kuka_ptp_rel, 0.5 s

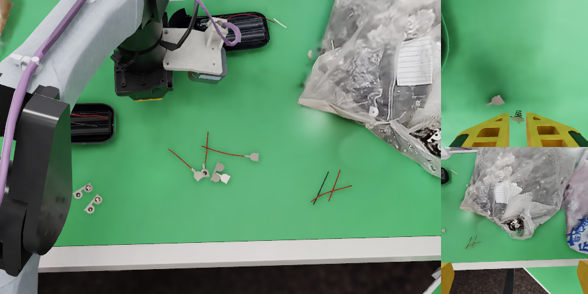R joints -13 78 98 -83 -6 -10, 277 -277 307, 46 -1 -89, -2 -100 0, 93. L joints -19 125 98 -63 0 68, 393 94 40, 0 1 -100, -100 -4 0, 9. Camera 18 1 856, 33 0 -94, -3 -100 -1

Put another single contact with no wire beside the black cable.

L: PTP_REL {A1 0.00, A2 0.42, A3 -0.78, A4 1.17, A5 0.01, A6 -0.12}
L: GRIP(20.7)
